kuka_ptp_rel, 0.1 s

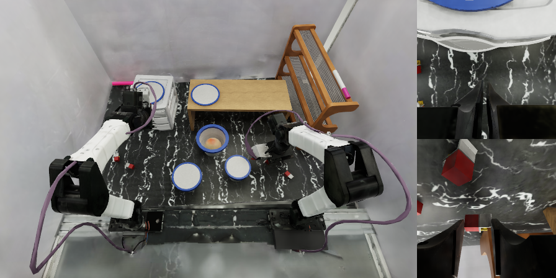R joints 14 89 48 -44 6 -90, 269 -294 46, 12 -7 -99, 97 23 10, 34. L joints -6 84 60 -24 -5 -7, 372 276 142, 66 2 -75, 4 -100 0, 0. Camera -122 11 846, 51 2 -86, 0 -100 -2

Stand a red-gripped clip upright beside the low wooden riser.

R: PTP_REL {A1 -1.40, A2 -1.28, A3 -1.43, A4 3.79, A5 -2.54, A6 4.71}
R: GRIP(0.0)
